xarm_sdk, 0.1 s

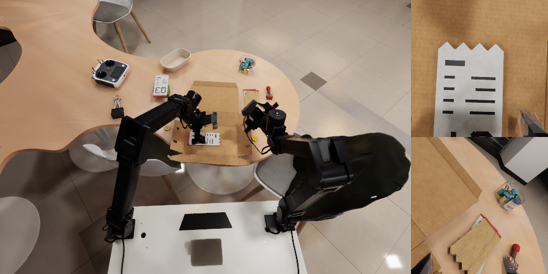R 446 -230 139, 93 24 -30, 37 -73 58, 54. L 384 -14 47, -3 -46 -89, -100 7 -1, 87. Camera -145 12 875, 53 -3 -85, -5 -100 1
right.set_servo_cartesian([446.1, -229.6, 139.2, 117.2, -49.6, 82.9])
right.set_gripper_position(520)
left.set_servo_cartesian([384.0, -13.8, 47.3, -179.6, -27.5, -94.3])
left.set_gripper_position(847)

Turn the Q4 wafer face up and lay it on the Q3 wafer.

right.set_servo_cartesian([461.2, -234.2, 129.6, 128.0, -51.8, 69.1])
right.set_gripper_position(610)
left.set_servo_cartesian([382.0, -12.5, 50.2, -180.3, -27.5, -93.8])
left.set_gripper_position(848)
